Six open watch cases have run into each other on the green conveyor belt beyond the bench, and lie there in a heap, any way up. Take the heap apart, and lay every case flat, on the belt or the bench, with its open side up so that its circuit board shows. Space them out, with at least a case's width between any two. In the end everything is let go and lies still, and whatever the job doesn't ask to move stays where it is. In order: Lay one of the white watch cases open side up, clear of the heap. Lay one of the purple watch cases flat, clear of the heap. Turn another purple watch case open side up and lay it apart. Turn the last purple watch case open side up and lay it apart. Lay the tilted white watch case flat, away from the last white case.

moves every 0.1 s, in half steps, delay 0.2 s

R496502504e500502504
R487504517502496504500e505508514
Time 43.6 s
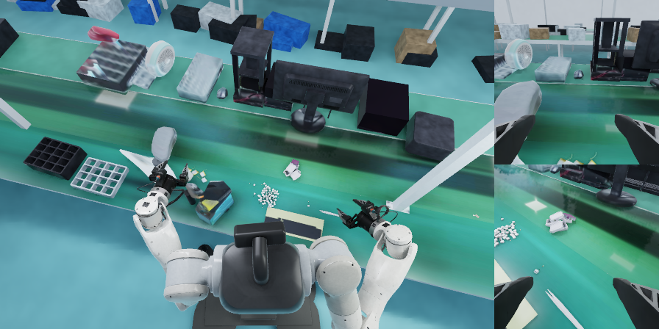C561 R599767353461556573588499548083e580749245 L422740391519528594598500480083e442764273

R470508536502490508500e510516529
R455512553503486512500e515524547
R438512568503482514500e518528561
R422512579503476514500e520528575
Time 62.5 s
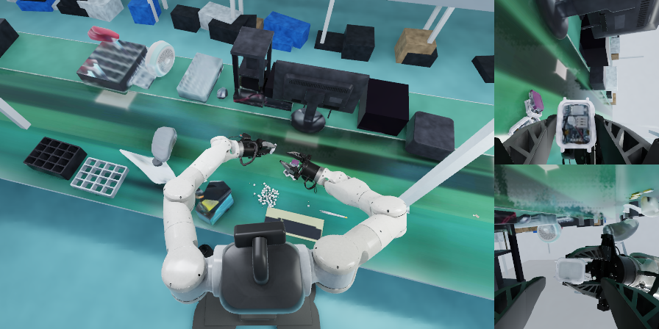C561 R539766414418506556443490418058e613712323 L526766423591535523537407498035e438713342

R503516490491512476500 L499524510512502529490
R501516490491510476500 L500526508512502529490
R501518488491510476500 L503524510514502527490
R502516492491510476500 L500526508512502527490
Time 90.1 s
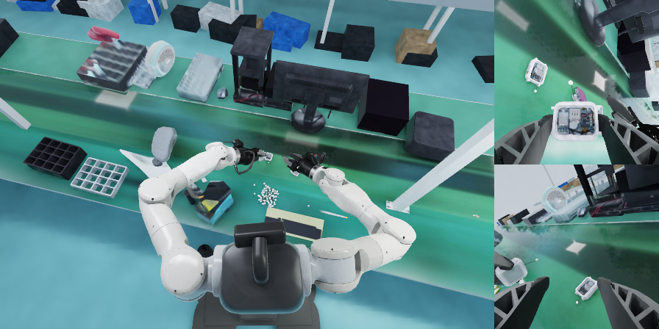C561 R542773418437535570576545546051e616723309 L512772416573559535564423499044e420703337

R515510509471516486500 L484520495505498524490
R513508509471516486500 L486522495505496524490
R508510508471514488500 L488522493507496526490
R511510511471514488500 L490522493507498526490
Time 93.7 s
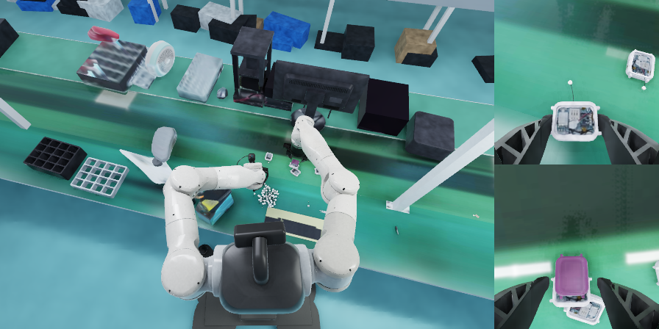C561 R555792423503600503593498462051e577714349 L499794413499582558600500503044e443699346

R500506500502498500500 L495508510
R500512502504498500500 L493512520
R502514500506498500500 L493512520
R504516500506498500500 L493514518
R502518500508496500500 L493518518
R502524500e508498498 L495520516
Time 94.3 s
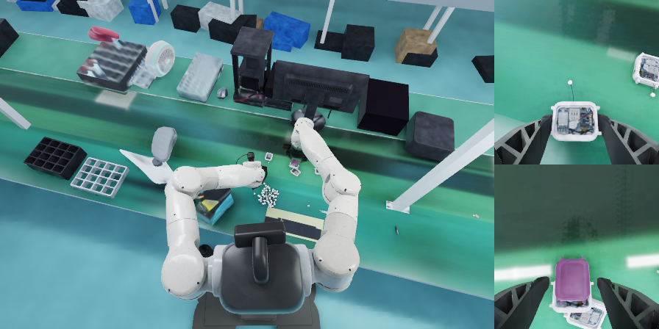C561 R556794424503600507593500463051e579715348 L498797417498582558600500503044e444701346

R502528498e496498502 L497520512
R506516502500500500474 L498514506500502500516
R502506502500500500474 L498506502500502500516
R500504500500500500484 L500500500502500500511
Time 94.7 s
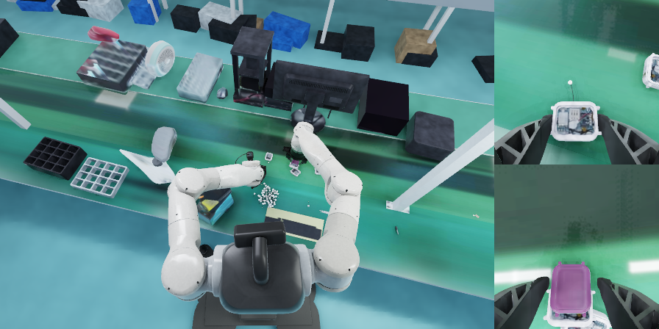C561 R556798424503600509593501465041e580715348 L497801419498582558600500503047e445703346

R498502498500500500491
R496492500500500500491 L502494498
R492482500500500500491 L502488498
R486474501494510508490 L504484500495502490500
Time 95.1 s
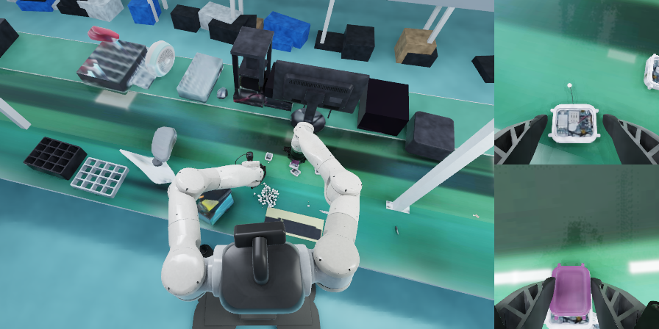C561 R556798424503600509593501464035e579715348 L497800419498581558600500503058e445703346

R480474501489520517490 L506482500493502478500
R480478503487526519490 L504480502495500474500
R480480503489526519490 L508482500495502474500
R478482501489526519490 L510484499493504474500
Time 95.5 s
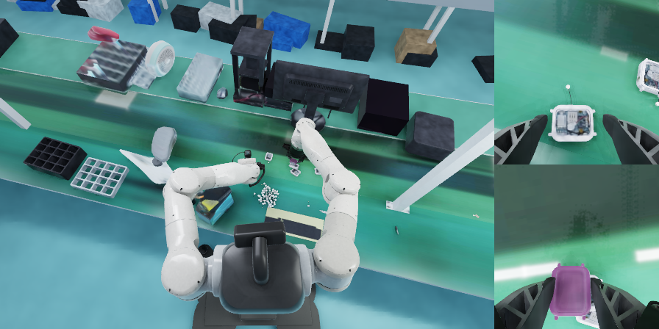C561 R552794424494600502588506454035e576714349 L497797420508583555599489502058e440702345

R478484499487526519490 L508482502493502476500
R474484499487526519490 L508480502495502476500
R476484501487526519490 L510482501495502474500
R476486501487526519490 L508484502495502474500
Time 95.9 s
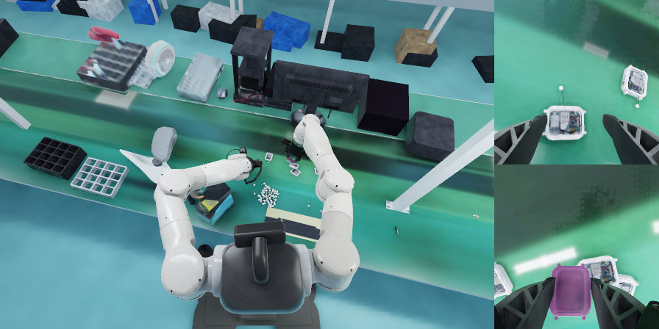C561 R547791423481598496577512438035e570712351 L499794420524583551596471501058e433701343

R476486499487526521490 L510484501493502474500
R476486497487526521490e468492506 L506482504493500474500
R476486499487526519490 L504482504495500474500
R474486499487526519490 L504484504495502476500
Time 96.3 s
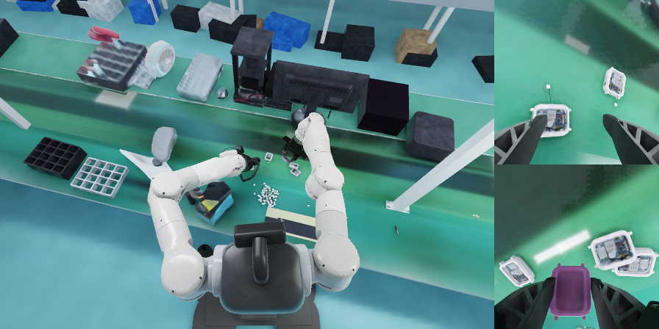C561 R542788423466594492563516424035e563711353 L502791419540579546589454501058e428702341

R474486499487524519490 L506484504495502476500
R474488499485524521490 L506482506495500474500
R476490497485524521490 L504484504493500474500
R474488498485524521490 L504484504493500476500
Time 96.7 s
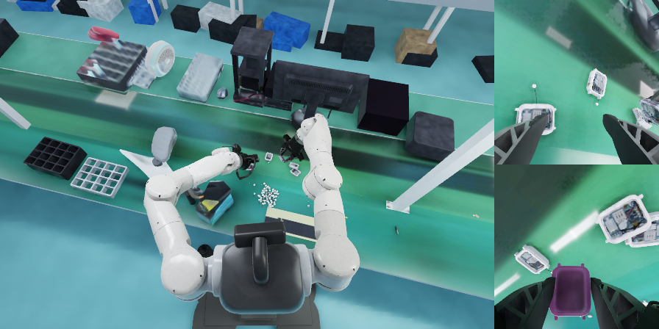C561 R536785422453588492545516412035e561710353 L503788419555573542579439502058e424704339

R474486499485524521490 L504484506495500476500
R474486499485526521490 L504484506495502474500
R476488497485526521490 L504484506493502474500
R474486498487526521490 L502484506493500476500
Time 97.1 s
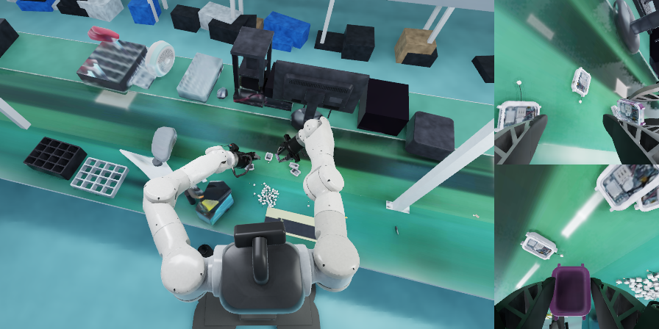C561 R531783422440579493527512404035e561710353 L505785419568564537567426504058e423707338

R474482499487526521490e489448511 L504484506495500476500
R476482501487526521490e508452508 L506484504495500476500
R460470504488528527490 L506484506493500476500
R466472502487528525490 L510478505493502474500
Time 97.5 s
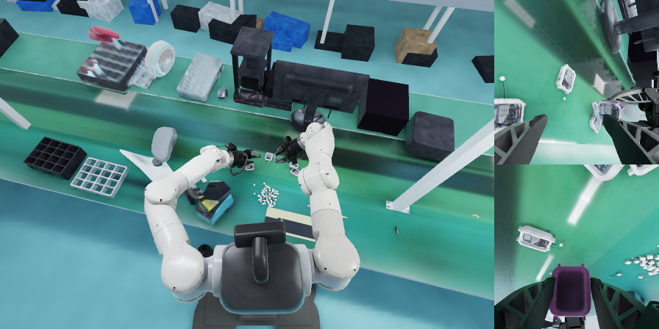C561 R527781421430571497509505401035e557703354 L506782420578553533554416507058e423710338

R474478499487526521490 L510474505495502474500
R476482499487526521490 L508472506495500476500
R476480501487526521490e522464501 L510472505495500476500
R478478499485524519490e530464498 L510472503495500474500
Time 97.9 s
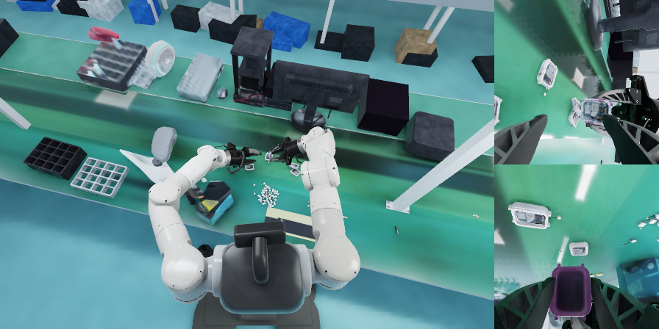C561 R521777422419559506490496401035e558696355 L508777420587539529538408511058e426714338

R476468503487526523490 L510474503493502474500
R478470503487526521490 L508474504493502476500
R484474501487526521490 L508470506495500476500
R492482502493516512490e522482497 L502484504497498486500
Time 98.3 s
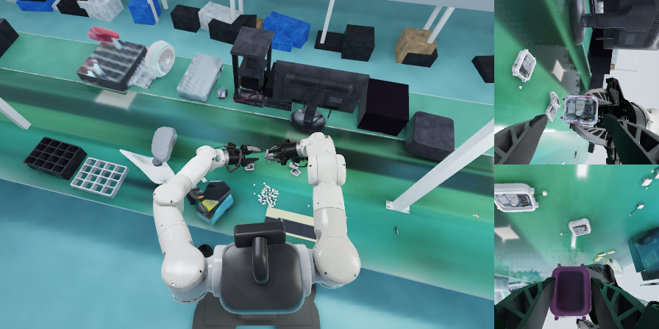C561 R517773422414549516474484405034e561690355 L511771420594525525521403515058e428717338

R498492500496504504490e518494497 L500496502
R500492504
hold
hold
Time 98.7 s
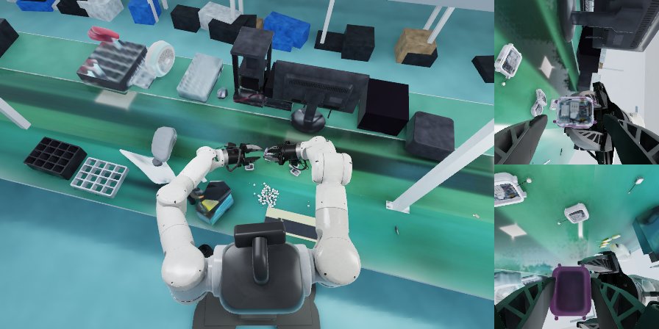C561 R516770422413545519469479407034e563687355 L511769420595519526515403517058e430719338

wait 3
L506500504
L512500505
L518502505
L516502503
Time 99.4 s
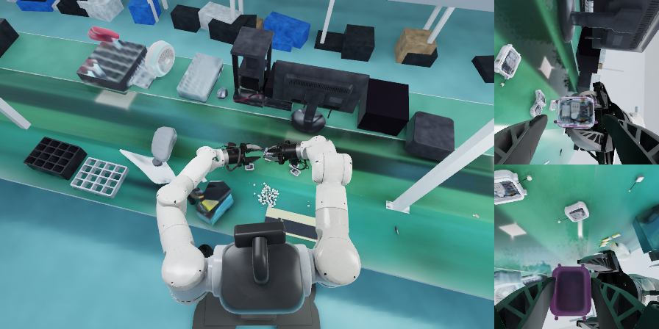C561 R516770422413545519469479407035e564687355 L513769420595519526515403517058e431719338

L520504507
L525506509
Re512498499 L516504505500502500476
Re512498499 L502502502500502500476
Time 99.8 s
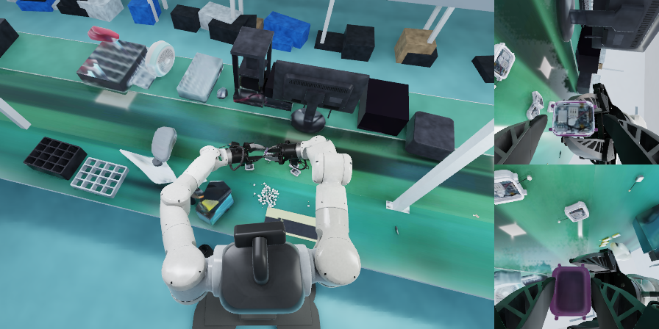C561 R516770422413545519469479407035e564687355 L517769421595519526515403517058e434720339

L496500502502500500487
L500500502502498500491
R502502500500500500518 L500500502500498500491
R500502500500500500518 L500500502500500500491
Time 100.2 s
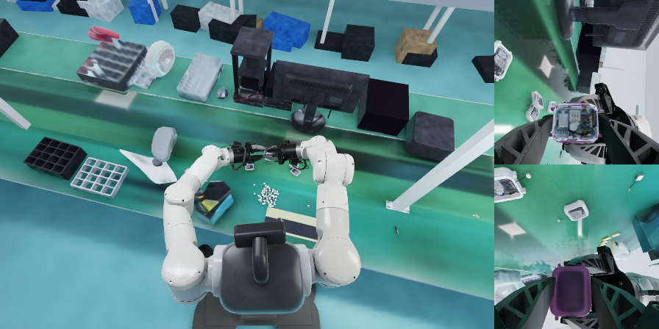C561 R516770422412544519469479407035e565687354 L518770422595519525515402516044e436720340

R510502497500500500520 L488500505
R518498495502500500509 L478502509
R518498495500500500505 L479504511
R518502493504490492500 L481508511503500510490
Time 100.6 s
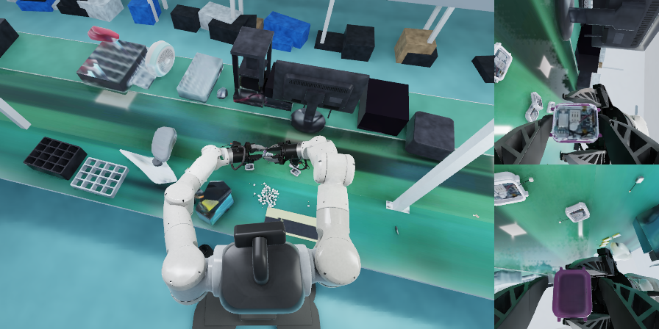C561 R518770422413544520468479407058e566688354 L515769423595519525515402516044e436720340

R522504495511480485500 L479510511507500520490
R518502499511482485500 L481504511507498518490
R516506497509482485500 L482504507505500518490
R518506495511476483500e506510500 L482510507507502520490
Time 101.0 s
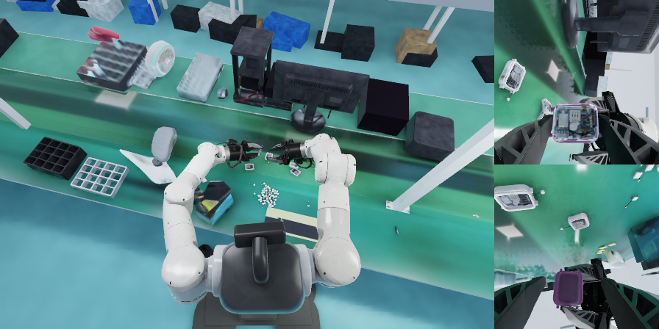C561 R522771421415550515475486404059e566688354 L511771425592527527524404513044e435718340

R516504497509482487500e510508499 L483504511507500518490
R516502501509484489500 L482508509505500518490
R520508497511478483500 L480508509507500520490
R516506499511482485500 L482508509507500518490
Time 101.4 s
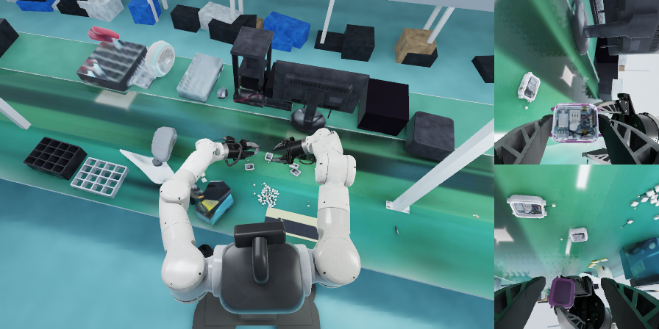C561 R525772420418558506488494401059e567689354 L507772427588537528536407509044e433714341

R516506497509480485500 L482508507507502518490e496474506
R520510495511478483500 L480512509507502522490
R516508499509482487500 L484506509507500518490
R516508497509482485500 L486508507505500518490
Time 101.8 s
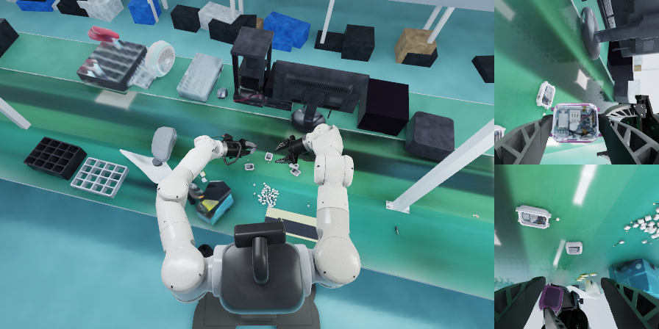C561 R529773420425566500502503400059e565691355 L502774430582548530549413504044e432710341

R520510497511478483500 L478514509507500522490
R516506499509482485500e504506500 L483508511507500518490
R518510499509482485500 L482508509505500516490
R516506501511478487500 L479512511507500522490
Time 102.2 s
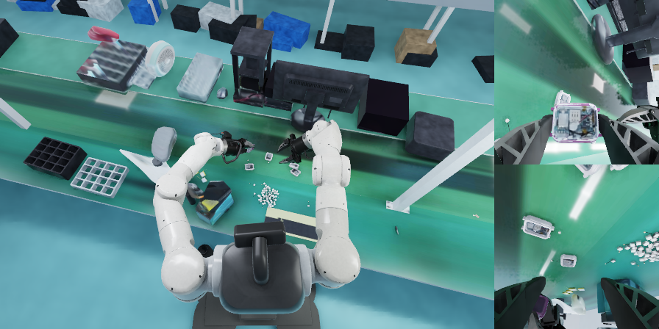C561 R533776419434575495516507402059e564692355 L499776432576556533560420500044e431706342

R514506499509482487500 L484510509507500518490
R516510499509482485500 L486508507507502516490
R520512497511478483500 L478514509507502522490
R516508499509482485500 L484510509505500518490
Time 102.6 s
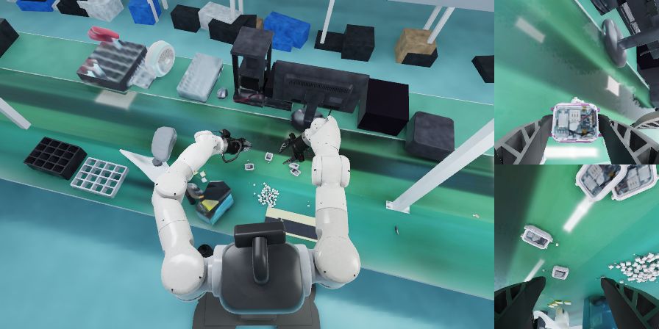C561 R537777419441580492530512405059e564692355 L495778434568564536569428496044e431704342

R516508499509482485500 L488510509505500518490
R518512499511478483500 L482514509507500522490
R514510497507482488500 L486508509507500518490
R516510497507482486500 L486510507507502518490
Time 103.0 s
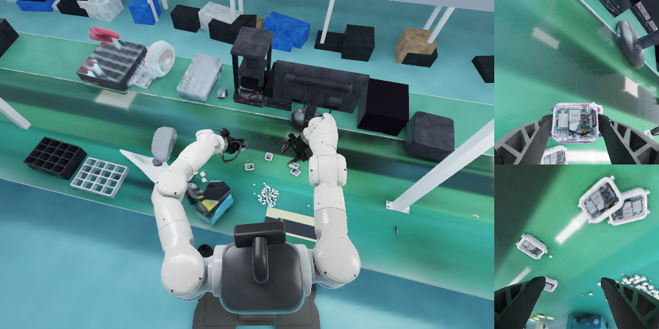C561 R540779419452587491545515412059e561692355 L490780436558571539579439494044e432702343

R522512499511478481500 L482514509507502522490
R514508499509482485500e492484500 L486512507505500516490
R516510497509482485500e494484498 L486510509507500516490
R510510499511480487500 L481514511507500522490
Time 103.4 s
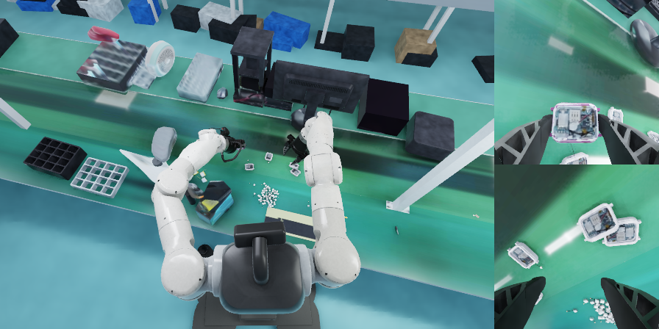C561 R545782419464593491558514420059e557690355 L487782438549576542586449491044e433700343

R510508497507482488500 L488512507505502518490
R516510497507482488500 L488512507507500518490
R518514497509480485500 L479514511507500520490
R516512495507482486500 L488512507505502518490
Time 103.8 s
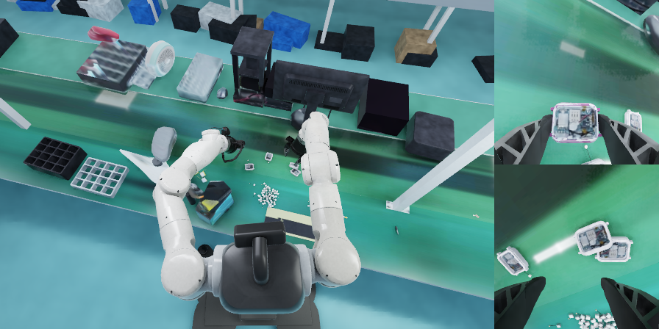C561 R547784419472596493569515429059e554687355 L483785440538580546592462489044e435700344

R514512497507484486500 L486512509505500516490
R514512497507484486500e486486497 L484510509507498516490
R512512495505486488500e492486498 L486512509507500514490
R502506498506488494500 L492512504505502512490
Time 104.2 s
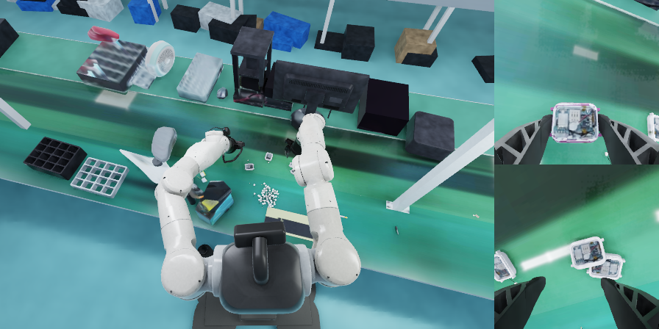C561 R551787418485599496579510439059e548686354 L480787442529582550596474488044e436700345

R506508498506488492500 L492512504503500512490
R508508498504488492500 L490510505505498512490
R508510498504490492500e500490498 L492510504505500510490
R506510498504492492500e504488500 L494512500503500510490
